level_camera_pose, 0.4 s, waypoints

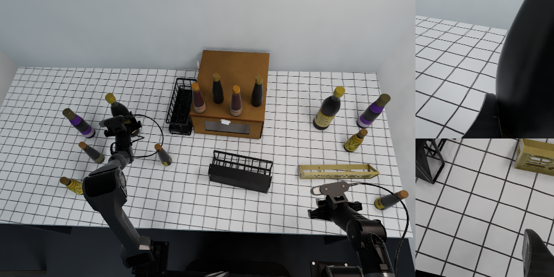R 275 851 182, -9 86 51, 99 1 16, 24. L -435 909 554, -25 28 93, 97 -1 26, 62. Camera 1029, -9 90 43, 100 10 0
R569713295491586551599501516024 L391727389475528593597499526062

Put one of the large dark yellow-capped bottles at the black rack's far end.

L391717390475518595597500525022
